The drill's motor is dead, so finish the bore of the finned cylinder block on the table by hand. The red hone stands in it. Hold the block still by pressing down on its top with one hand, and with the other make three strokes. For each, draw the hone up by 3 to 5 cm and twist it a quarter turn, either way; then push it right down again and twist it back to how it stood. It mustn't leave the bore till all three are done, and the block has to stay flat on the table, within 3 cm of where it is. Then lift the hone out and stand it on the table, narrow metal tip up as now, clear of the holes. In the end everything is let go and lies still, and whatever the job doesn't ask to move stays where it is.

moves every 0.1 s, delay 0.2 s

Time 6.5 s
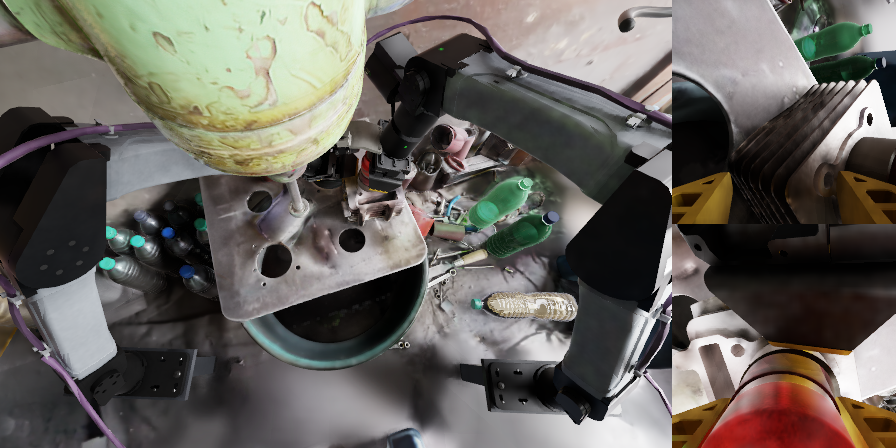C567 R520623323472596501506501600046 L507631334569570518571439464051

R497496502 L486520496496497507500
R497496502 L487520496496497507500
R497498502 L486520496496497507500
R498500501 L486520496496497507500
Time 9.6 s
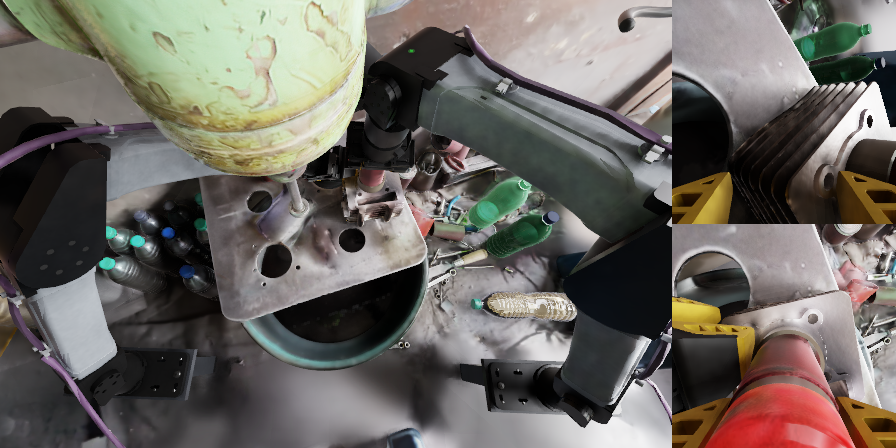C567 R517614323501596527600501494046 L507631334570570518570439464051

R505499505503501498490 L487520496496497508500
R505498505502500498490 L487520496496497508500
R505499505 L487520496496497507500
R505499504 L487520496496497507500
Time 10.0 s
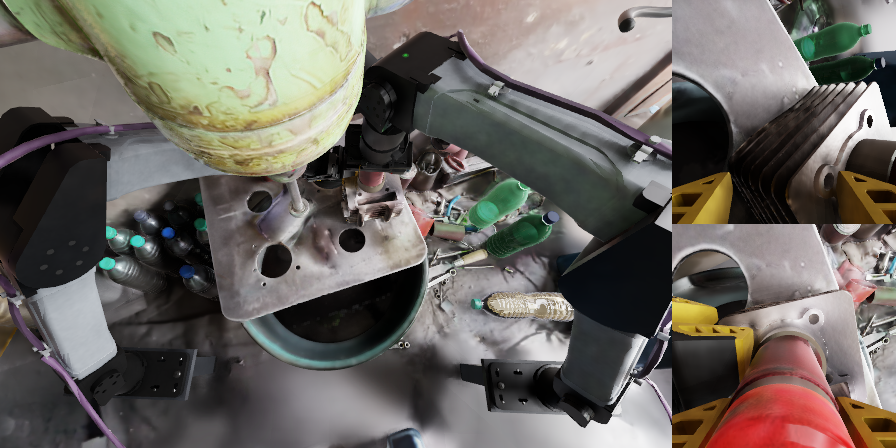C567 R517614323501596527600501494046 L507631334570570518570439464051

R505500504502496499490 L487520496496497507500
R505502503502492499490 L487520496496497508500
R504506501501477499490 L487520496496497508500
R502505501501465500490 L487520496496497507500
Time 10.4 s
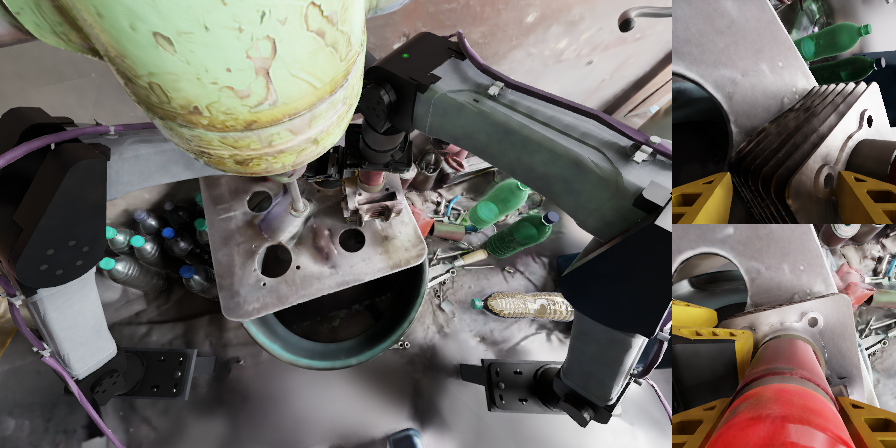C567 R517616324502596528600500496046 L507631334570570518570439464051

R501499501502453502490 L487520496496497507500
R501490501502446504490 L487520496496497507500
R499489500502441504490 L487520496496497508500
R498490500502438504490 L487520496496497508500
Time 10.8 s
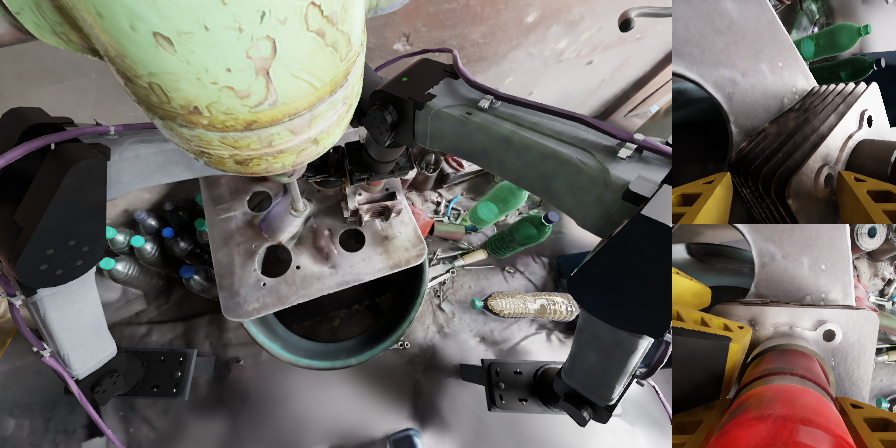C567 R518623323494597525595497532045 L507631334570569518570439464051

R498491498502437504490 L487520496496497508500
R497491497502436505490 L487520496496497508500
R497493497502437506490 L487519496496497508500
R496496496501439506490 L487520496496497508500
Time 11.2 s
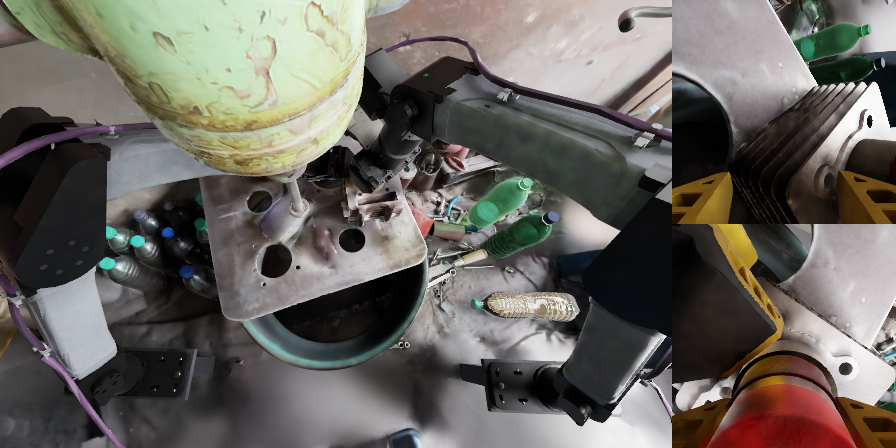C567 R519624323482597516563498578045 L507631334570569518570439464051

R496500497500449505490 L487519496496497508500
R495505497499459505490 L487520496496497508500
R496504497498473505490 L487519496496497507500
R496500497497484506490 L487519496496497507500
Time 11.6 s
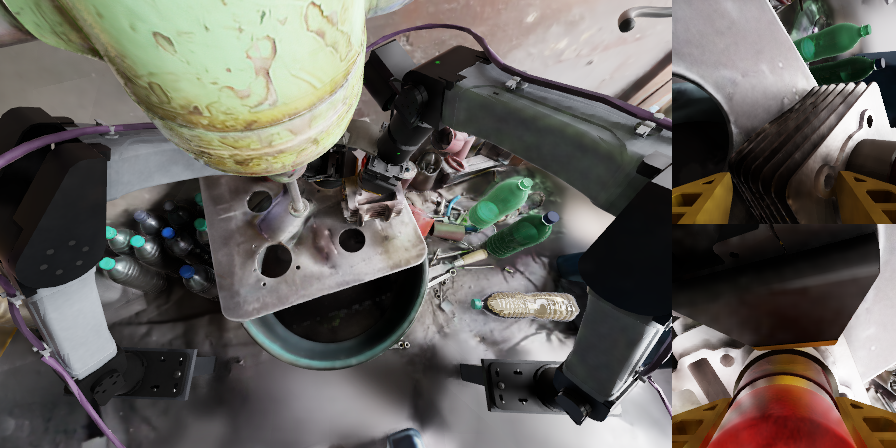C567 R520625323477597507517497598045 L507631334570569518570439464051

R497499497496491506490 L487520496496497508500
R497499498495494506490 L487520496496497508500
R497499498495496506490 L487519496496497507500
R497499498495497506490 L487519496496497507500
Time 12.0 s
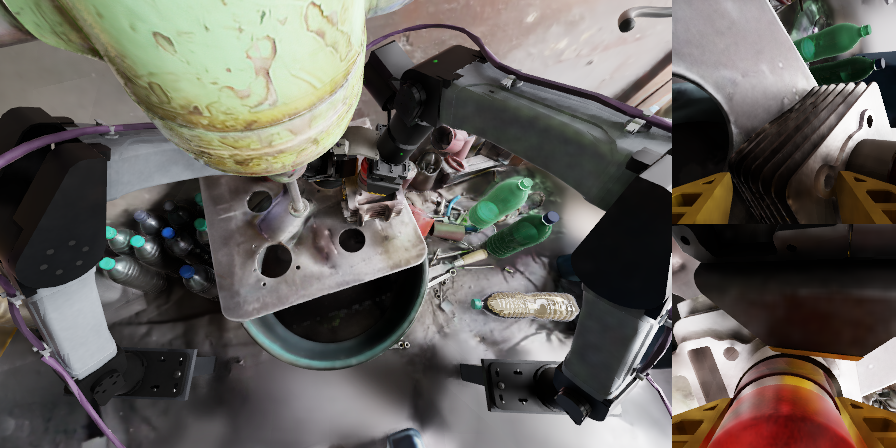C567 R520625323476597506506496600045 L507631334570569518570439464051

R497499498496498506490 L487520496496497508500
R496499497496498505490 L487520496496497508500
R495499497497499503490 L487519496496497508500
R495499496498499502490 L487519496496497507500
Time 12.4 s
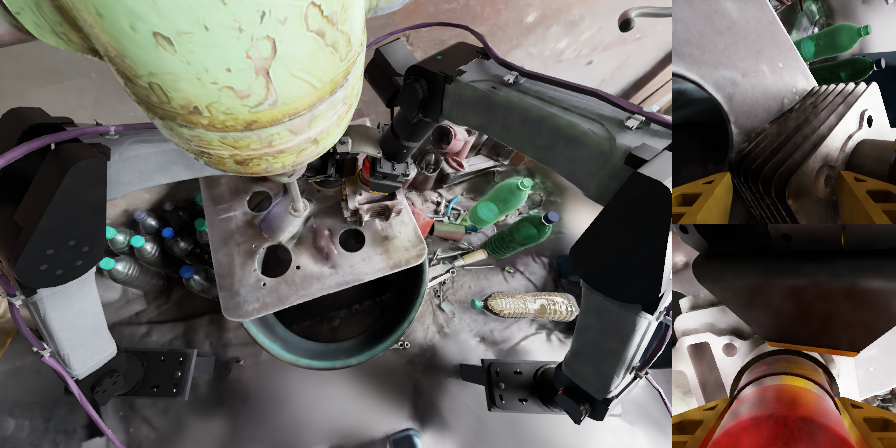C567 R520625324473596503504498600045 L507631334570569518570439464051

R495499496 L487519496496497507500
R495499496 L487520496496497508500
R495499496 L487519496496497508500
R496499497 L487520496496497508500
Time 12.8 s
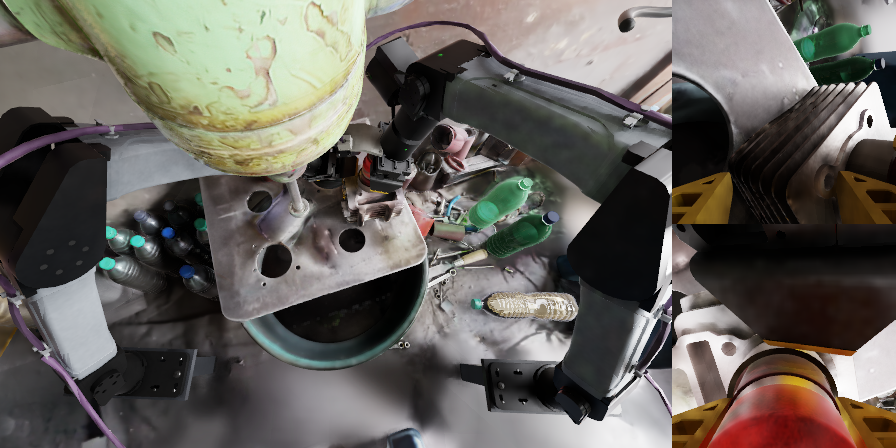C567 R520625324472596502504499600045 L507631334570569518570439464051

R497500498 L487519496496497508500
R498500498 L487519496496497508500
R498491498499502501490 L487519496496497507500
R498483499499504501490 L487519496496497508500
R498476499499515501490 L487519496496497508500
R498471499500526501490 L487519496496497507500
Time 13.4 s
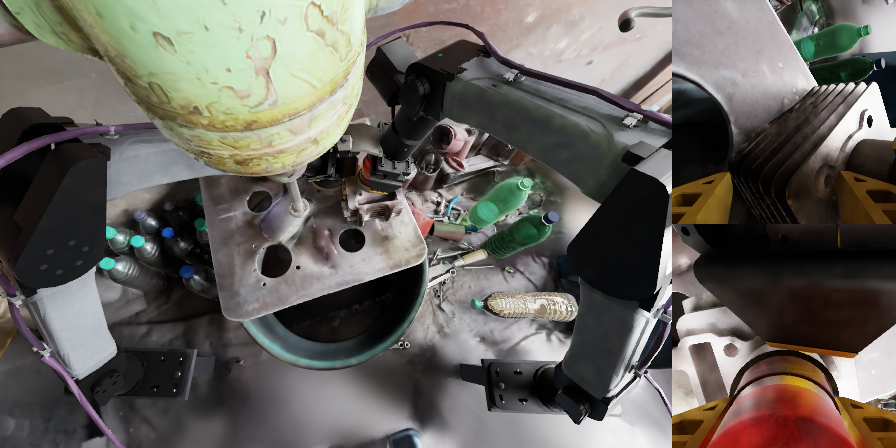C567 R520624323472596501504500600045 L507631334570569518570439464051

R499472499500540501490 L487519496496497507500
R499470500502550501490 L487519496496497508500
R500469500504558501490 L487520496496497508500
R501470499506562502490 L487520496496497508500
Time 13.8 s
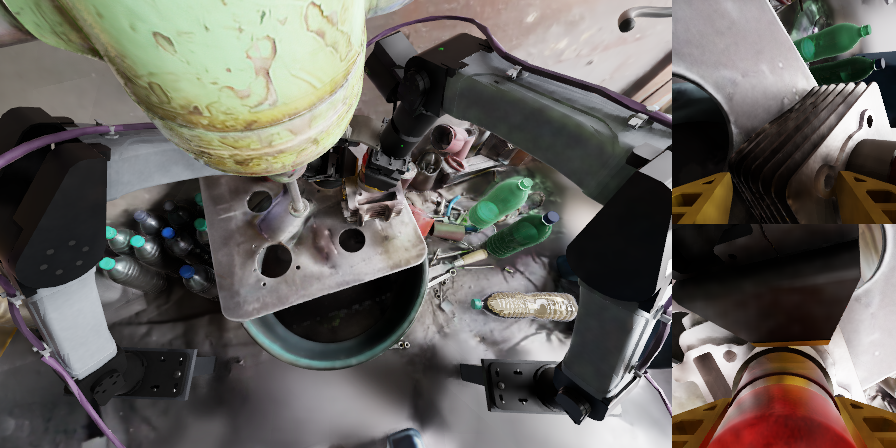C567 R519623324475597505534504594045 L507631334570569518570439464051

R502473500506565502490 L487519496496497508500
R503477501506567502490 L487520496496497508500
R504479501506565502490 L487520496496497508500
R504479502507562501490 L487519496496497508500
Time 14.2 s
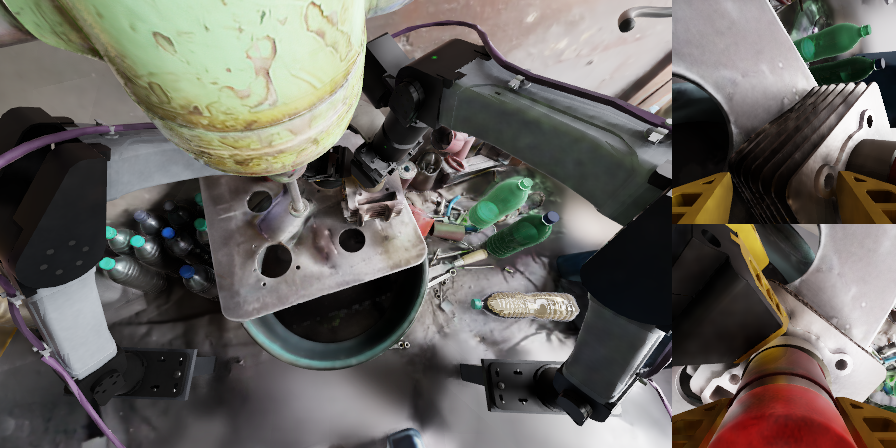C567 R518620323485597518580501560045 L507631334570569518570439464051

R505479502507555500490 L487520496496497508500
R505482502506549499490 L487520496496497508500
R505490503505534498490 L487520496496497507500
R504495503505522497490 L487520496496497507500
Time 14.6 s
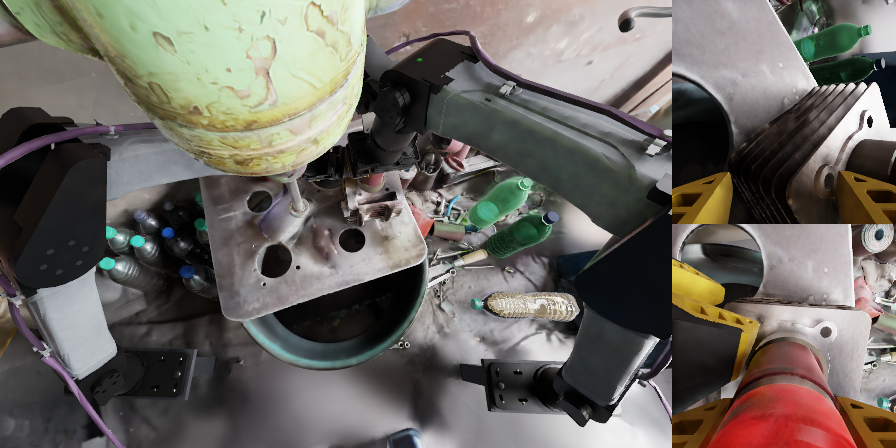C567 R517616324496597525599502512045 L507631334570569518570439464051

R504496503505512497490 L487520496496497508500
R503495503506507496490 L487519496496497508500
R502494502506505496490 L487519496496497507500
R502494503506503496490 L487519496496497508500
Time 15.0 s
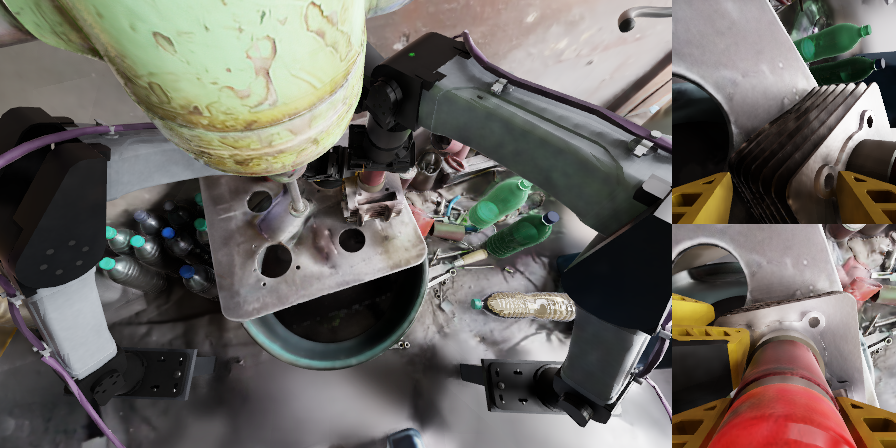C567 R518616324498597525600503496045 L507631334570569518570439464051

R503495503505502496490 L487520496496497508500
R503495503504502497490 L487520496496497508500
R504495504503501498490 L487519496496497507500
R504495504503501498490 L487520496496497508500
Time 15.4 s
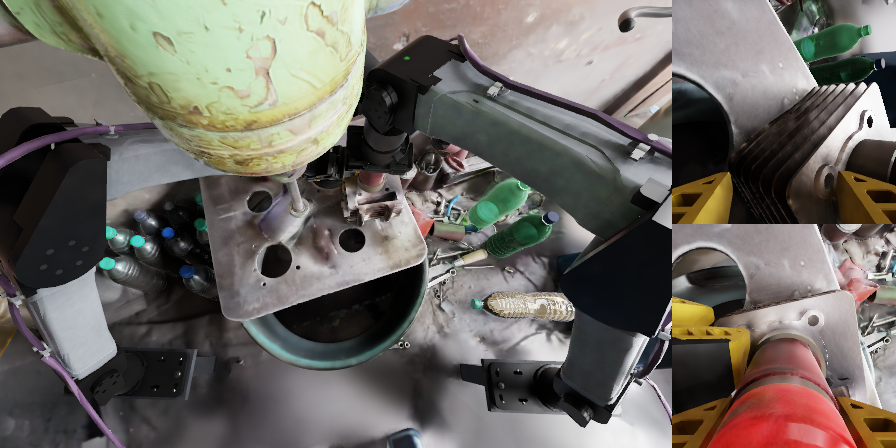C567 R517616323501596527600501494045 L507631334570569518570439464051

R504496504502500498490 L487519496496497508500
R504497504 L487520496496497508500
R504497504 L487519496496497507500
R504499503 L487519496496497507500
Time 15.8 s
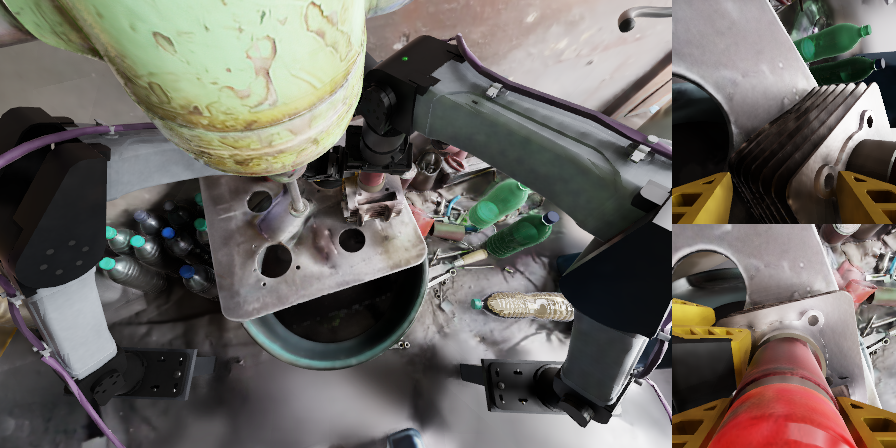C567 R517615324501596528600501493045 L507631334570569518570439464051

R504500503 L487520496496497508500
R503500503 L487520496496497508500
R503500502 L487520496496497508500
R503500502 L487519496496497507500
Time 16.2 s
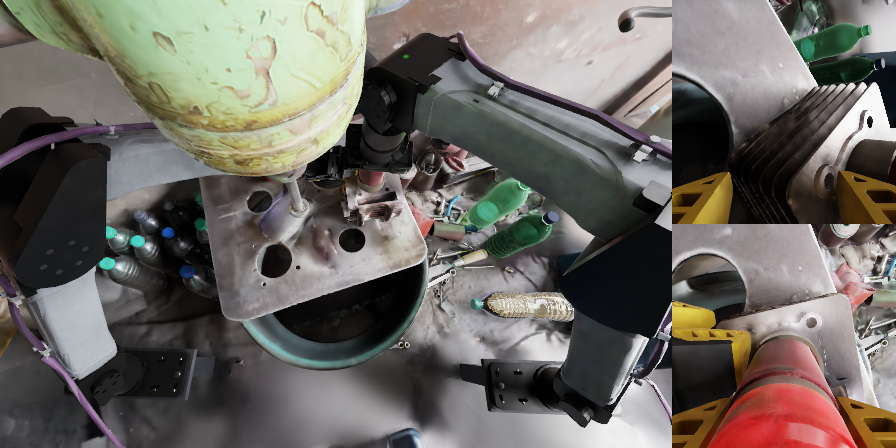C567 R517615324502596528600500493045 L507631334570569518570439464051

R502501502501495499490 L487519496496497508500
R502502501501489499490 L487519496496497508500
R500505501501476500490 L487519496496497507500
R500509500501464500490 L487520496496497508500
R499507500501453502490 L487519496496497508500
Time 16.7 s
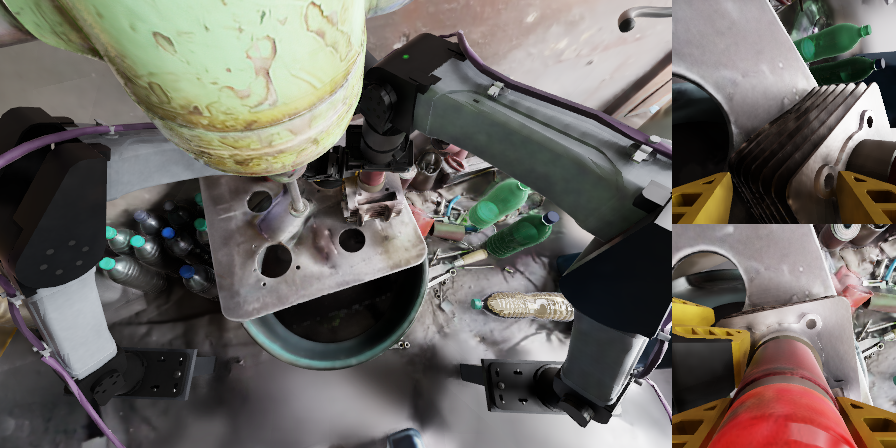C567 R517616324502596528600498502045 L507631334570569518570439464051

R499498501501446504490 L487519496496497508500
R498492500502442505490 L487519496496497507500
R498491498502439505490 L487520495496497508500
R497494497502438505490 L487520495496498508500
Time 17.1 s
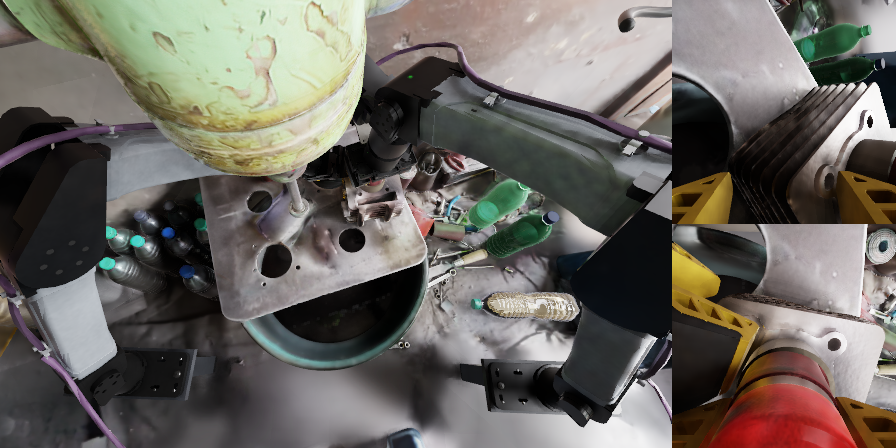C567 R518622324491597523589497546045 L507631334570569518570439464051

R496497496502437506490 L487519496496497508500
R496500496502439506490 L487520495496498508500
R496504495501441506490 L487520495496498508500
R495509496499452506490 L487519495496498507500
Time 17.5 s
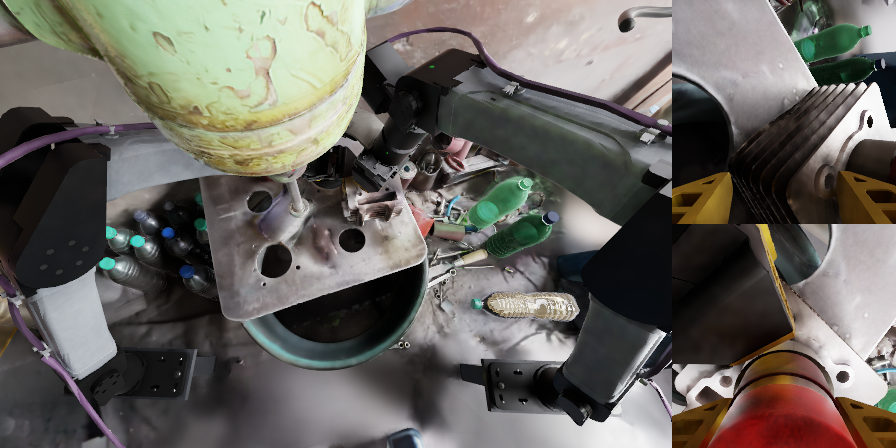C567 R519623323479597514549498587045 L507631334570569518571439465051

R495514497498462505490 L487519495496498507500
R496515497498475505490 L487520495496498508500
R496512497497485506490 L487520495496498508500
R496495497497493506490 L487519495496498508500
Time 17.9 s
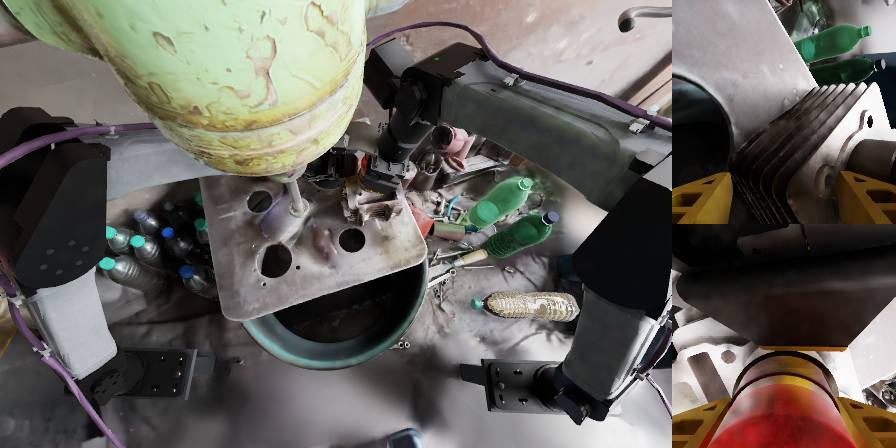C567 R520625323476597506511497599045 L507631334570569518571439464051

R496482497496498506490 L487520495496498508500
R496474498496511506490 L487520495496498507500
R496470498496523507490 L487519495496498507500
R497475497497538507490 L487520495496498508500
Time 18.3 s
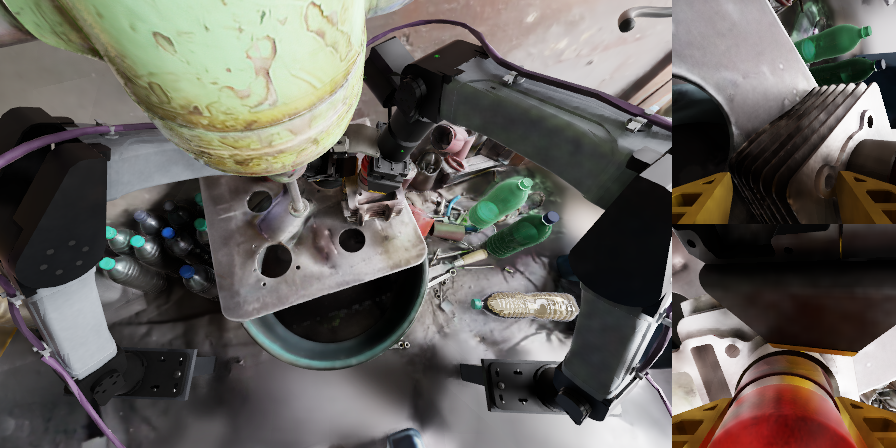C567 R520622323476597505508497600045 L507631334570569519571439464051

R497474497498549507490 L487520495496498508500
R498474498501557507490 L487520495496498508500
R500476498502562507490 L487520495496498508500
R500481498502564508490 L487519495496498508500
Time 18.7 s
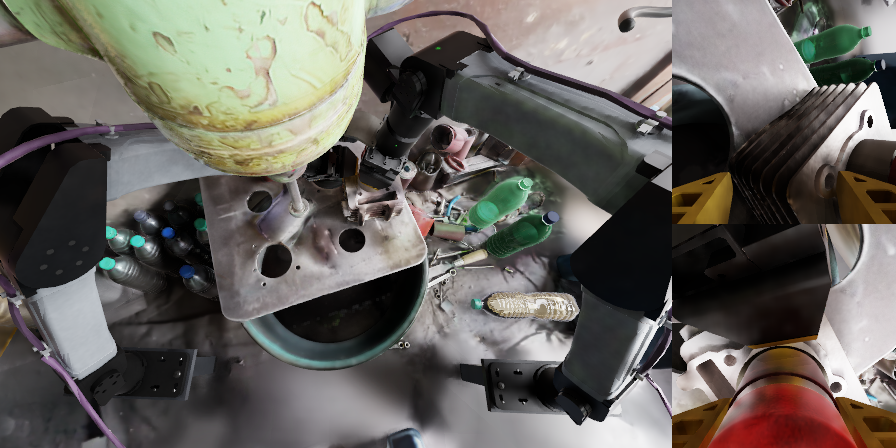C567 R519619324480597512546498589045 L507631334570569519571439464051

R501485499502566508490 L487520495496498507500
R502488499502564507490 L487520495496498507500
R503489499503561506490 L487520494496498508500
R503489500503554505490 L487520495496498508500
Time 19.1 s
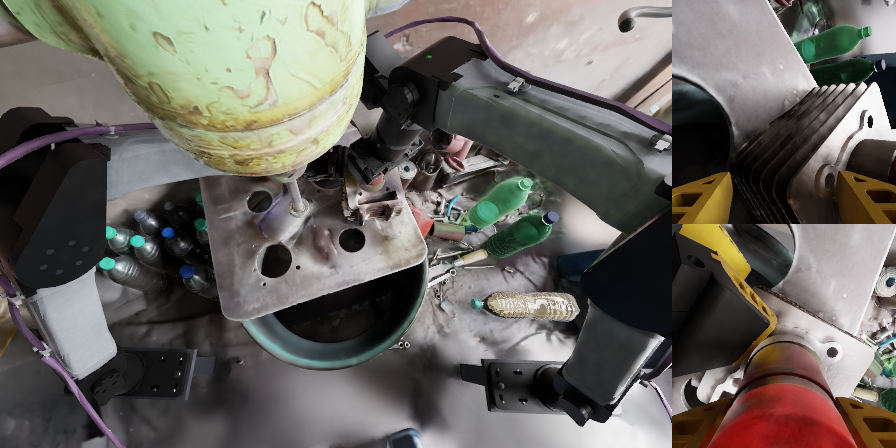C567 R518617324491597524588496547045 L507631334570569519571439464051

R502492501502548505490 L487520495495498508500
R503500500500533503490 L487520494495498508500
R503505501500521502490 L487519495496498507500
R502506501500512501490 L487519495496498507500
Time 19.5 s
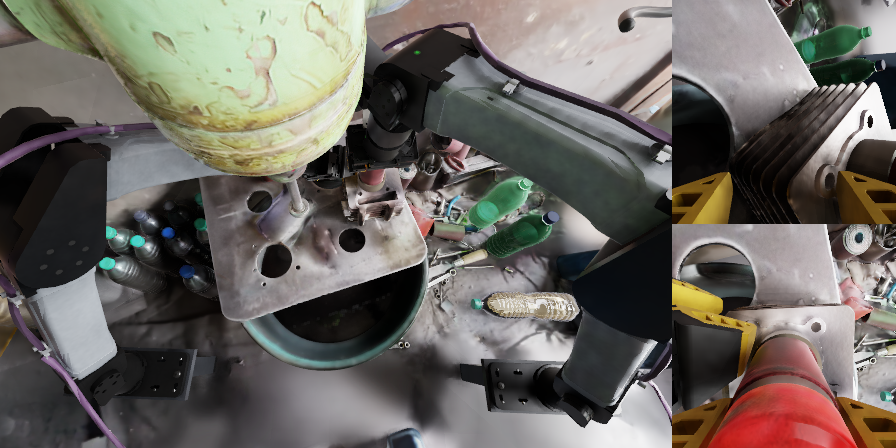C567 R517613324500596529600499504045 L507631334570569519571439464051

R501504501500507500490 L487519495496498507500
R501504501500504500490 L487520494495498508500
R500504501500503499490 L487520494495498508500
R500504501 L487519495496498507500
